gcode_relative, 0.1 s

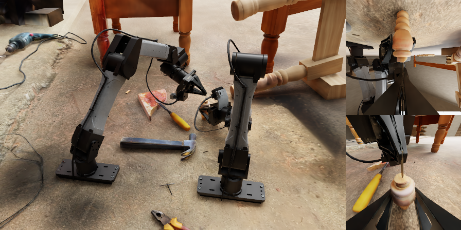R 362 -124 58, 62 75 -22, 77 -64 -2, 42. L 369 -109 127, -31 -86 -41, 94 -34 0, 1. Camera -617 -170 697, 81 15 -57, 17 -98 -1

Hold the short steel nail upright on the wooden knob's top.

T1 G91 G1 X-0.5 Y1.0 Z1.5 A0.0 B-0.5 C0.4 S0.0
T2 G91 G1 X-0.8 Y0.5 Z-0.5 A0.0 B0.0 C0.0 S0.0
